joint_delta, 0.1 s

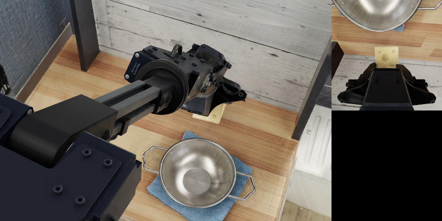R joints -4 8 30 9 20 163, 366 -22 73, 55 -4 -84, -5 100 -8, 35. Camera -9 -116 593, 51 22 -83, 39 -92 0

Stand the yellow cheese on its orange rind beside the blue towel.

R510477523402497505465
